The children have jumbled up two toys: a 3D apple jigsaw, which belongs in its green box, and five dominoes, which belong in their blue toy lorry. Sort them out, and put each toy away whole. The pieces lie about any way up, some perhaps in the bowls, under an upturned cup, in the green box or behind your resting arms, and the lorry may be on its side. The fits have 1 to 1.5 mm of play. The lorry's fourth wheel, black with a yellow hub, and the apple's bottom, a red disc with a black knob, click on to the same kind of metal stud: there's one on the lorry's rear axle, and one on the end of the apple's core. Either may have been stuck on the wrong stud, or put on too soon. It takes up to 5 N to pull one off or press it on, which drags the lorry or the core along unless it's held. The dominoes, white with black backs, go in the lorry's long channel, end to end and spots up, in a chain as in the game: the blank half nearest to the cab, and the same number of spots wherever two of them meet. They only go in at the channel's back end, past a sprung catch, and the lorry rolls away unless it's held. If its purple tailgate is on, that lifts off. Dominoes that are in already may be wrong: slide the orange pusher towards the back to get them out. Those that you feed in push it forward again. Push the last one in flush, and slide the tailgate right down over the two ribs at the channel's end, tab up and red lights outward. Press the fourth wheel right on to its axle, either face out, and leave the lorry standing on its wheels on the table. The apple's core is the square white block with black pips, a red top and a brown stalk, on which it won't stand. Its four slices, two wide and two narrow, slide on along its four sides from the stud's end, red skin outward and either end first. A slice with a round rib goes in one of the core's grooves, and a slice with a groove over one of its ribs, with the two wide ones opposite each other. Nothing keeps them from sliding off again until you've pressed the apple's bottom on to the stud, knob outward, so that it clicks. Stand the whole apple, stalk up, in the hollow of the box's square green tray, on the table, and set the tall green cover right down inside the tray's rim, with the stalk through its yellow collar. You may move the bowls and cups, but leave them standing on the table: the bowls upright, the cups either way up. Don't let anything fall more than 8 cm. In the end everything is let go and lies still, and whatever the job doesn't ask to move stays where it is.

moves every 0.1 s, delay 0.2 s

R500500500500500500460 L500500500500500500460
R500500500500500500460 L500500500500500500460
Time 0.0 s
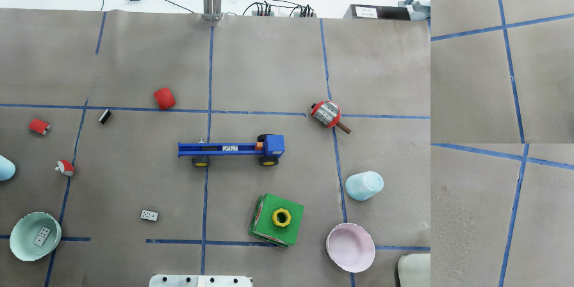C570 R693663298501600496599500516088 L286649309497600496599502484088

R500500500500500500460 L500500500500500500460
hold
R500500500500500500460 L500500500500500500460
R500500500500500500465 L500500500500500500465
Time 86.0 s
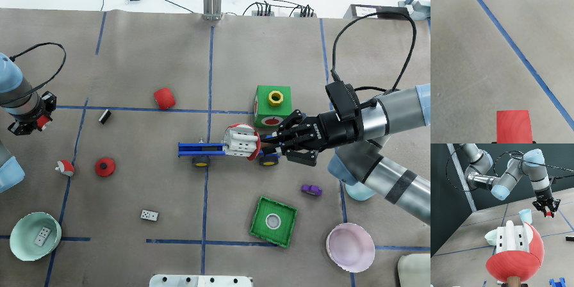C570 R523640299407531483492527596016 L376685332474596510554506584035

hold
hold
hold
L501500500
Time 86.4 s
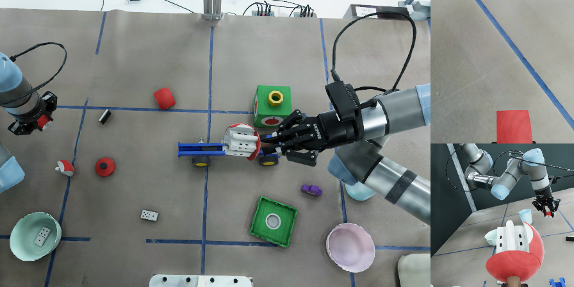C570 R523640299407531483492527596016 L377684332474596510555506584035

L504499501499502501490
L510498501498505500490
L517496502497509500490
L525495502495513500490
L533493502494517500490
L540490502492521500490
L547488501491525499490
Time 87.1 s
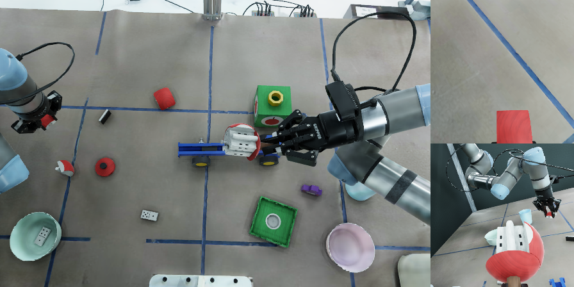C570 R523640299407531483492527596016 L381683332475596510560508580035

L553485501490528499490
L559483500489531499490
L565480498489534498490
L570477497488537498490
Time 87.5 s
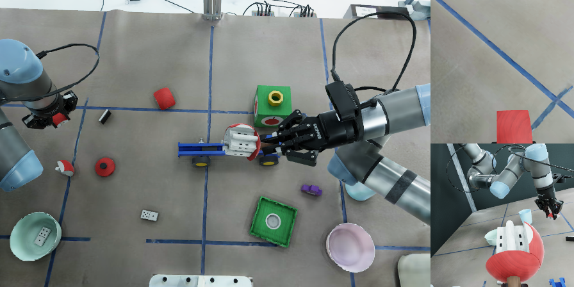C570 R523640299407531483492527596016 L391681332477597507574513566035

L574474495488540497490
L576471493488542497490
L579468491488544496490
L580465489488545496490
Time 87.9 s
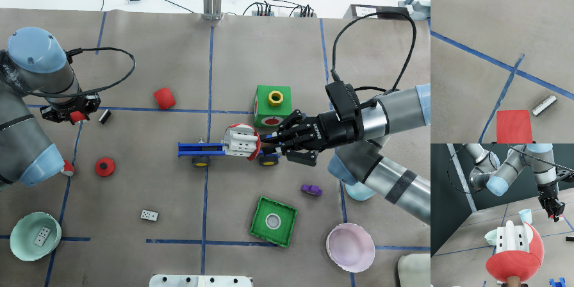C570 R523640299407531483492527596016 L408676331480598504590517539035

L581462486488546496490
L581459484488547495490
L581457482488548495490
L580455480488548494490
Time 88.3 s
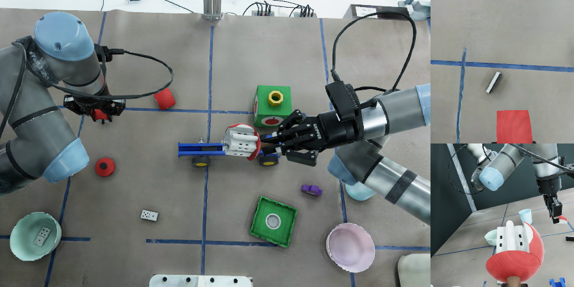C570 R523640299407531483492527596016 L427668328484599501599516502035

L578454478489549493490
L576452476489548493490
L573451474490548493490
L570450472491546492490
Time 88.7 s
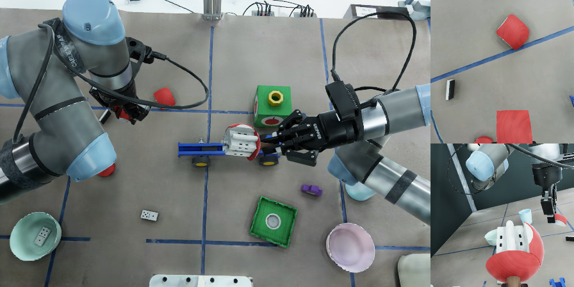C570 R523640299407531483492527596016 L446657323488599497592510461035

L566450471491545492490
L562451471492543492490
L558452471493542492490
L554453471493540492490
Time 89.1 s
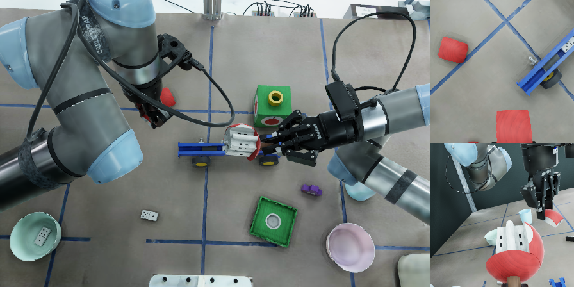C570 R523640299407531483492527596016 L463645316492599492570500429035

L549455472494537492490
L544457473495534493490
L539461475495531493490
L534465477496528494490
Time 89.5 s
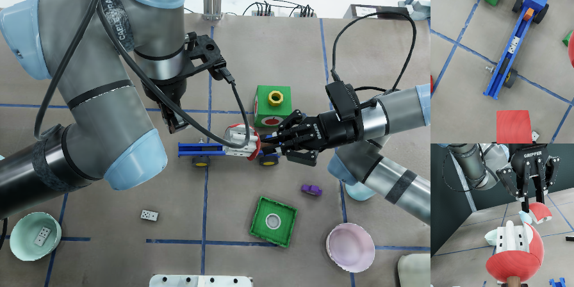C570 R523640299407531483492527596016 L476634309495599488543492410035

L529469480496524494490
L524474483497520495490
L518479486498516496490
L513485490499512497490
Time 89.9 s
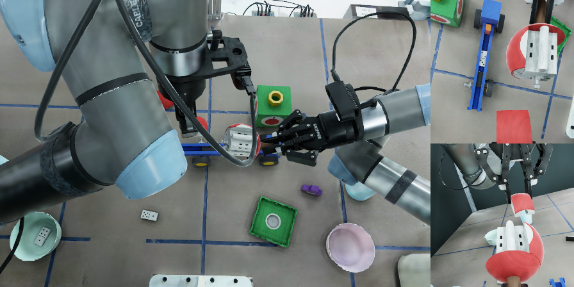C570 R523640299407531483492527596016 L485625303497599486519486403035

L508490494499508498490
L505494496499504499490
L503497498
L501498499
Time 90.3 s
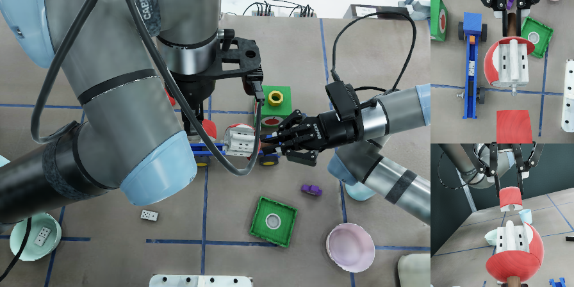C570 R523640299407531483492527596016 L488621301498599484508485402034

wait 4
L501503500500499499490
L501505499499499497490
L504506499499499497490
L505507500
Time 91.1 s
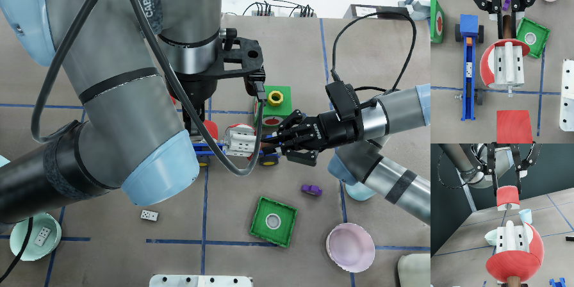C570 R523640299407531483492527596016 L489621300498599484507484402034

L506506500
L505505500
L506505500
L506505499
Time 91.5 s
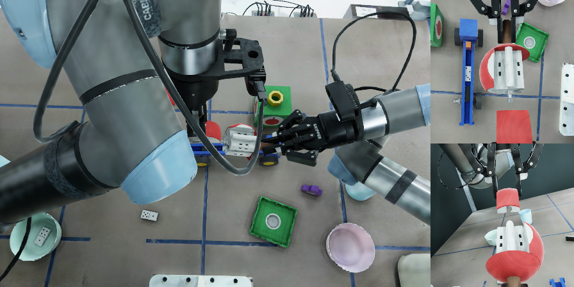C570 R523640299407531483492527596016 L490622300501599483507483402034

L507504499
L507503500
L507502500
L506502500
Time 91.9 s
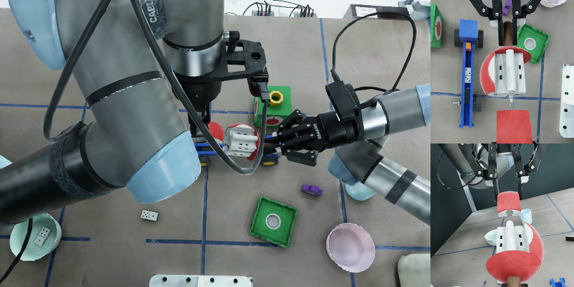C570 R523640299407531483492527596016 L491623300501598483508483402034

L506502500
L506502499
L505502499
L505502499
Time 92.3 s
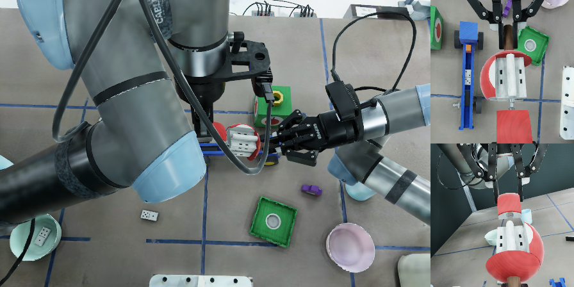C570 R523640299407531483492527596016 L493623300501598483508483402034

L505502499
L505502500
L505502500
L505502500
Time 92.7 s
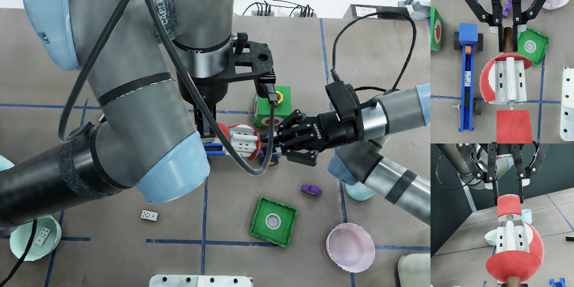C570 R523640299407531483492527596016 L494624300501598483508483402034

L505502499
L505502499
L504501499
L503501499
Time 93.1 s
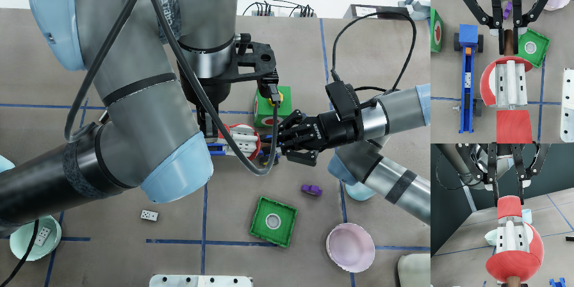C570 R523640299407531483492527596016 L495624300501598483508483402034

L502501500
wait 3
L500500499
L500500498499500500490
hold
hold
L500500499
L501500500
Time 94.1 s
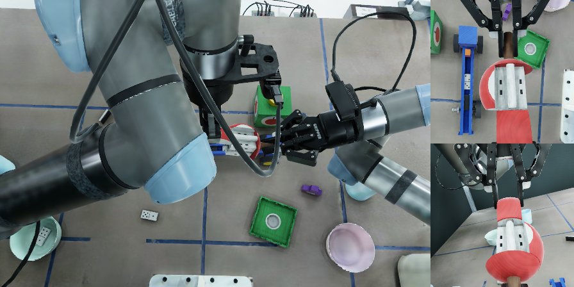C570 R523640299407531483492527596016 L496624300501598482508482402034

hold
L501500500
L502501500
L502501500
L502501500
L502501500
L503501501
L503501501
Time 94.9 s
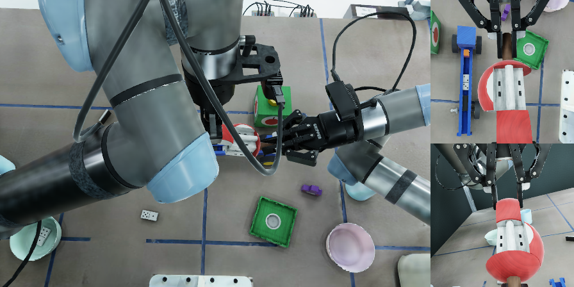C570 R523640299407531483492527596016 L496625300501598482508482402034

L503501501
L504501500
L504501500
L504501500
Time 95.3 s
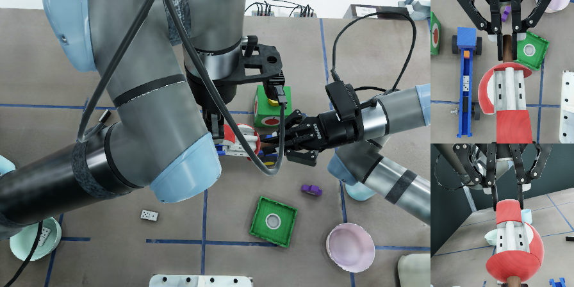C570 R523640299407531483492527596016 L497625300501598482508482402034

L503501500
L503501500
L503501500
L503501500
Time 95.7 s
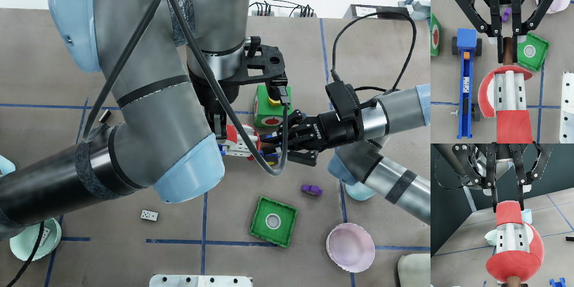C570 R523640299407531483492527596016 L498625300501598482508482402034

L504501500
L504501500
L504501501
L503501501
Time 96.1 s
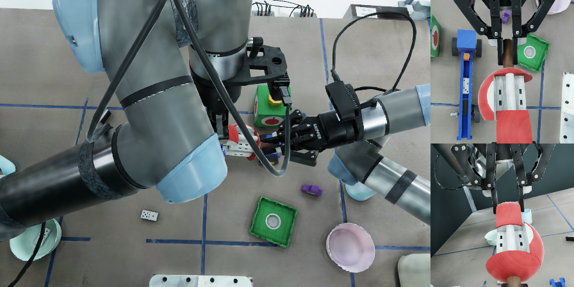C570 R523640299407531483492527596016 L499626300501598482508482402034

L503501501
L503501500
L503501500
L503501500
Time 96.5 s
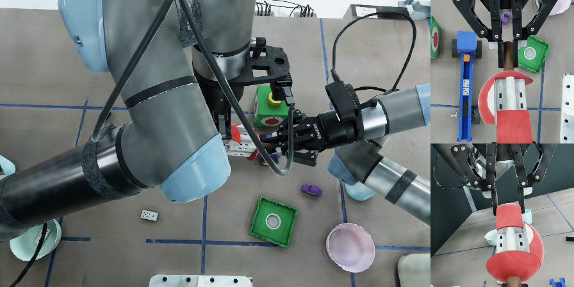C570 R523640299407531483492527596016 L500626300501598482508482402034

L504501500
L504501500
L503501500
L503501500
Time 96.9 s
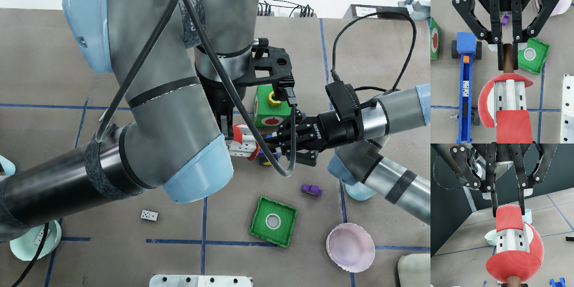C570 R523640299407531483492527596016 L501626300501598482508482402034

L503501500
L503501501
L504501501
L504501501
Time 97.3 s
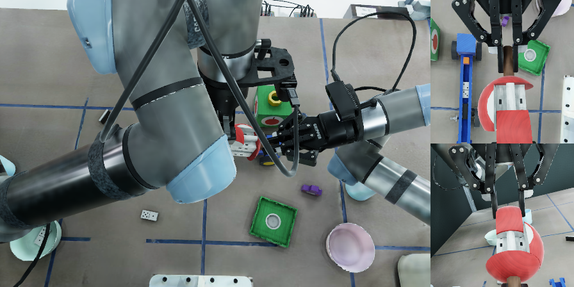C570 R523640299407531483492527596016 L501626300501598482508482402034

L503501500
L503501500
L503501500
L503501500
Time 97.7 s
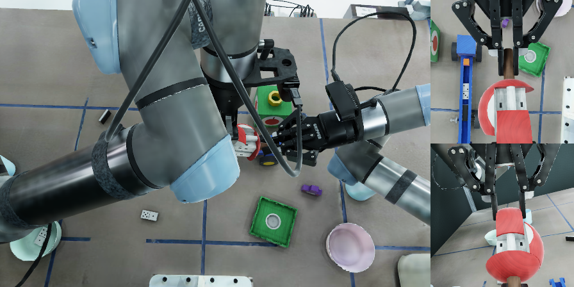C570 R523640299407531483492527596016 L502627300501598482508482402034

L503501500
L502500500
L502500501
hold
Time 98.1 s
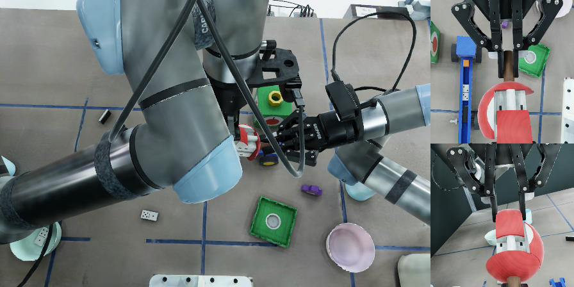C570 R523640299407531483492527596016 L503627300501598482508482402034

hold
hold
hold
hold
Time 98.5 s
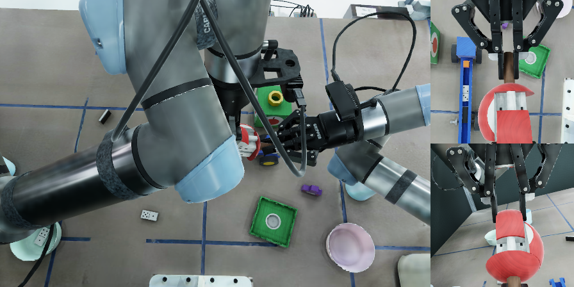C570 R523640299407531483492527596016 L504627300501598482508482402034

L499500500500500500514
L499500500500500500509
L499500500500500500509
L499500500500500500509
L499500500500500500507
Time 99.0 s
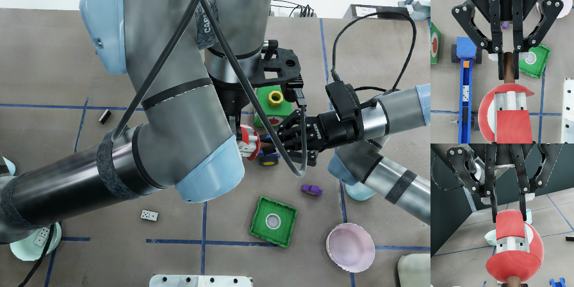C570 R523640299407531483492527596016 L504627300501598482508482402035

hold
hold
hold
hold
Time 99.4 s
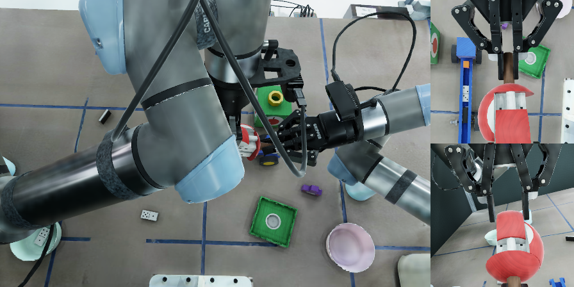C570 R523640299407531483492527596016 L503627300501598482508482402043

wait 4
L498499500
L496499500
L494498499
L494498499
L494497499
L494498499
L494498500
L494498500
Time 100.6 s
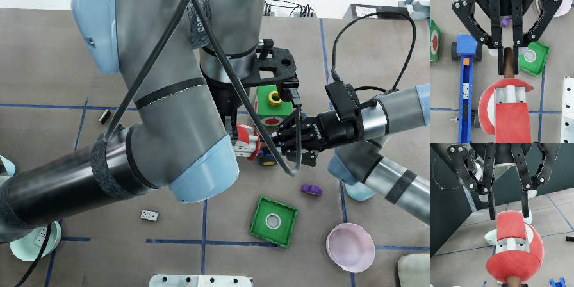C570 R523640299407531483492527596016 L502627300501598482508482402043

L495498500
L495498500
L496498500
L496498499
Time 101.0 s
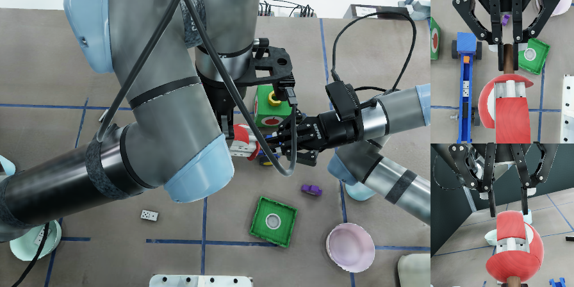C570 R523640299407531483492527596016 L500626300501598482508482402043

L496498499
L496499499
L496499500
L496499500
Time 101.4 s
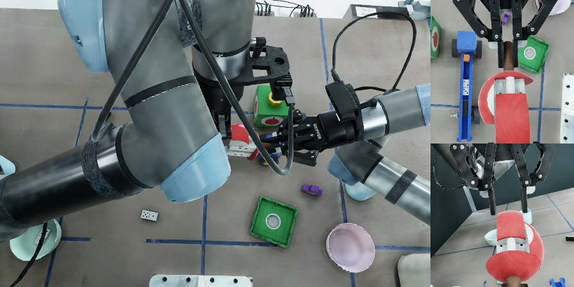C570 R523640299407531483492527596016 L499626300501598482508482402043

L496499500
L496498500
L497499500
L498499500500500500468
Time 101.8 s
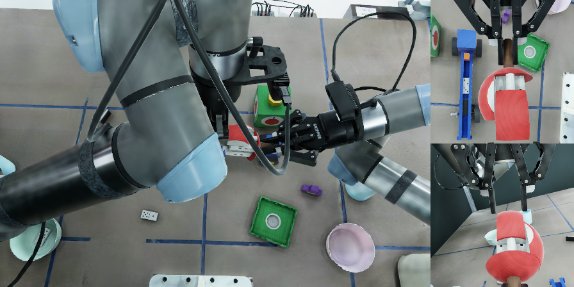C570 R523640299407531483492527596016 L498626300501598482508482402043

L499499500500500500468
L500499500500500500468
hold
L500500500500500500480
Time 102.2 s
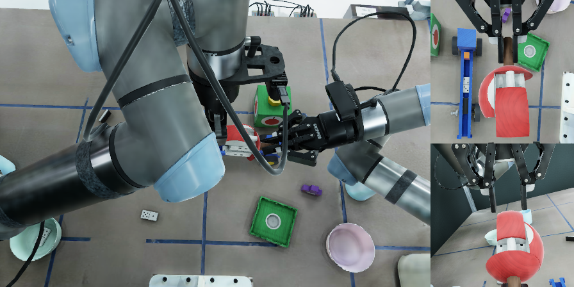C570 R523640299407531483492527596016 L498625300501598482508482402037

L500500500500500500495
hold
hold
hold
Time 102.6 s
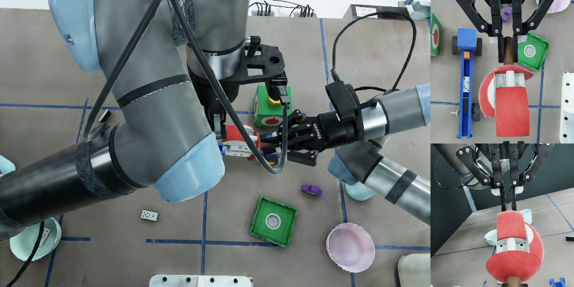C570 R523640299407531483492527596016 L498625300501598482508482402011

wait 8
L501500500
L502500500
L503501500
L504501500
L505501500
L505501499
L505501499
L505501499
L506501499
L506501499
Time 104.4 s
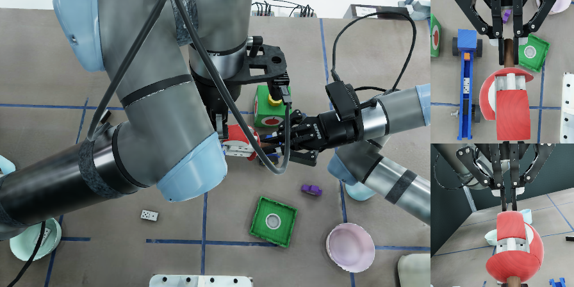C570 R523640299407531483492527596016 L499626300501598482508482402011

L506501499
L506501499
L505502499
L505502500
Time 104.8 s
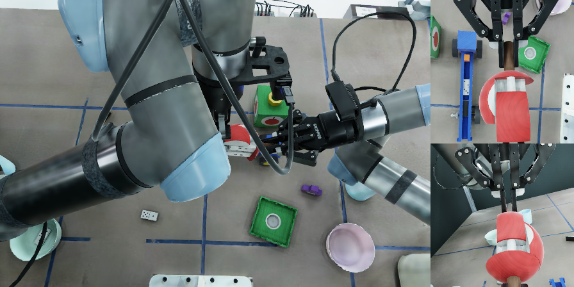C570 R523640299407531483492527596016 L500626300501598482508482402011

L505502500
L505501500
L506501499
L506501499
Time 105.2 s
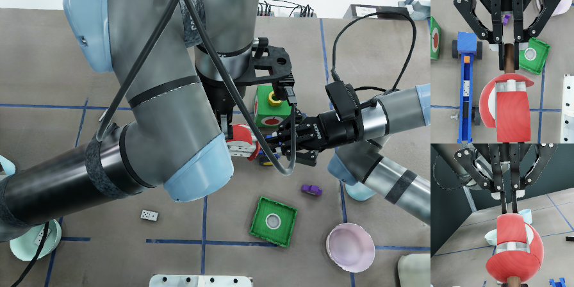C570 R523640299407531483492527596016 L500626300501598482508482402011

L506501499
L506501499
L505501499
L505501499
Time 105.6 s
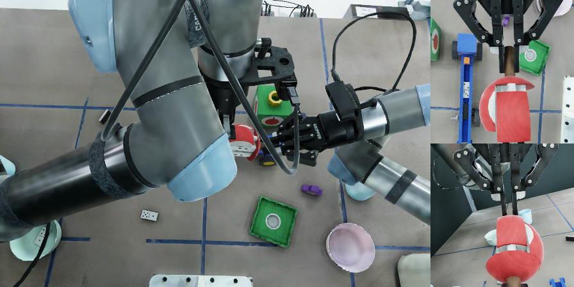C570 R523640299407531483492527596016 L501626300501598482508482402011

L505501499
L505502499
L505502499
L505501499
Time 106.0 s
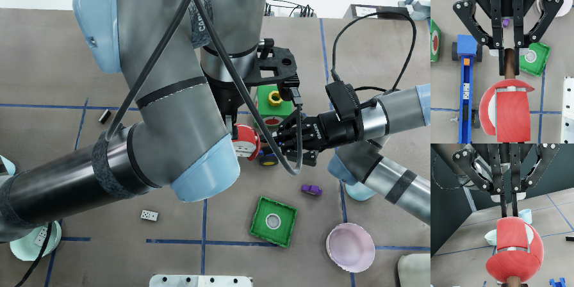C570 R523640299407531483492527596016 L502627300501598482508482402011

L504501499
L503500499
L502500499
L502500499
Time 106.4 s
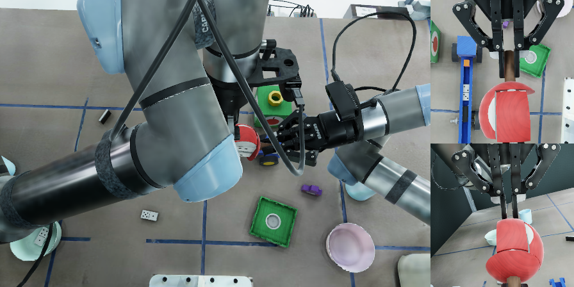C570 R523640299407531483492527596016 L503627300501598482508482402011

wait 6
L495495501
L491490501
L487478503
L483466505
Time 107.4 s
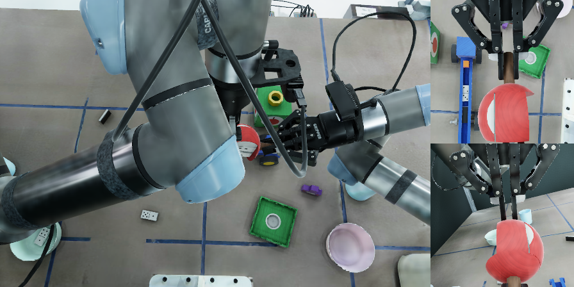C570 R523640299407531483492527596016 L504627300501598482508482402011

L486470505
L490477504
L494485503
L496492502
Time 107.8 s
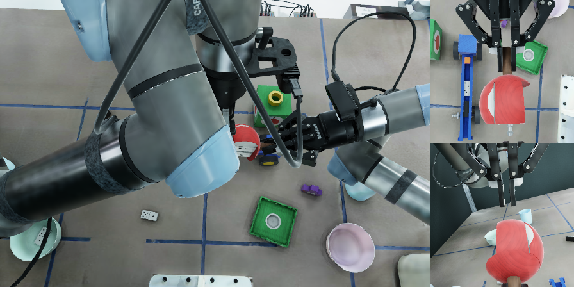C570 R523640299407531483492527596016 L501621301500598482508482402011

L497495502
L498497501
L499498501
hold
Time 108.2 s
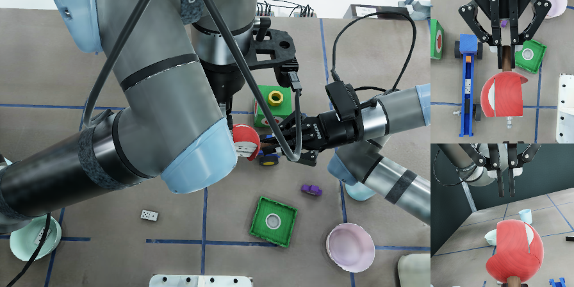C570 R523640299407531483492527596016 L500619301501598482508482402011

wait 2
L493508502500499501500
L474526507500496504500
L444553513500492509500
L407583519500488514500
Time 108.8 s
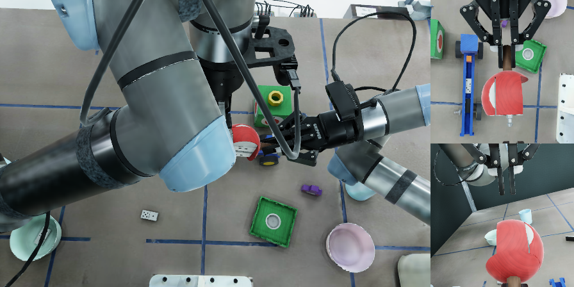C570 R523640299407531483492527596016 L499618301501598482508482402011

L417573516500490513500
L388589516501487517500
L413566511501490513500
L383580509501487517500
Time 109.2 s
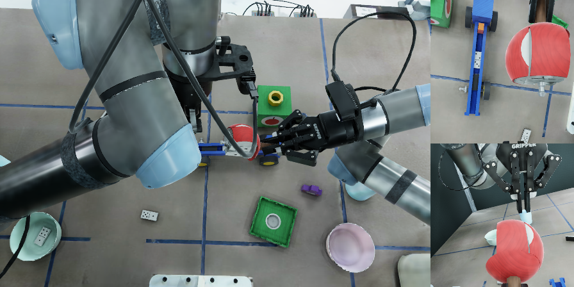C570 R523640299407531483492527596016 L483633306493598482517483403011

L408561505501490513500
L376573502501487517500
L403555500501490513500
L374563494501488516500
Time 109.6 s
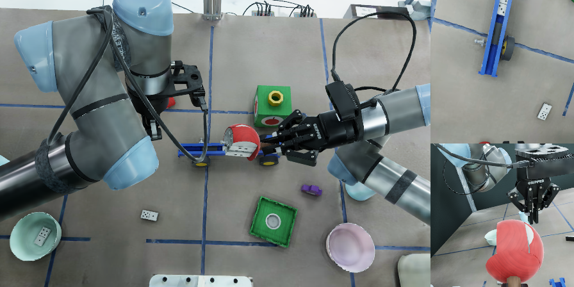C570 R523640299407531483492527596016 L459651309483597482528487405011

L403547494500491513500
L381551488501489515500
L372549484501489517500
L395538485501491514500
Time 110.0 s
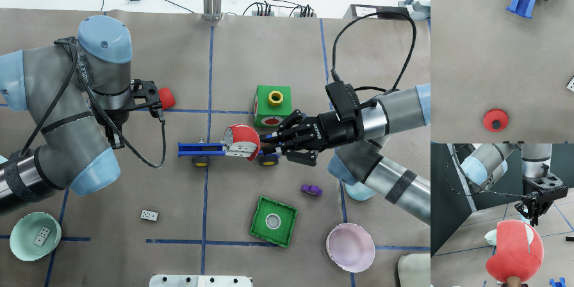C570 R523640299407531483492527596016 L433665309473594481537492408011

L399533484501492513500
L421524486500493510500
L445516489500495507500
L465510493500497504500
